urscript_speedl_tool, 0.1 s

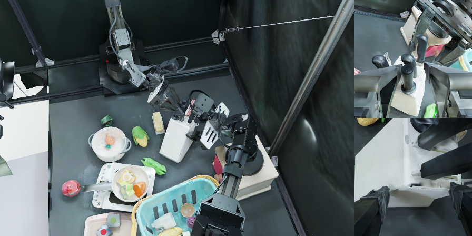R 48 907 546, -66 66 36, 48 0 88, 47. L 10 870 591, 77 50 -39, -11 -50 -86, 31. Camera 1034, 0 84 54, 100 0 0

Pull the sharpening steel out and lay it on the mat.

speedl(in_tool([0.001, -0.003, 0.006, 0.00, 0.00, 0.00]), a=5) # right
rq_move(56) # right
speedl(in_tool([0.001, -0.015, -0.020, 0.06, 0.06, -0.05]), a=5) # left
rq_move(126) # left
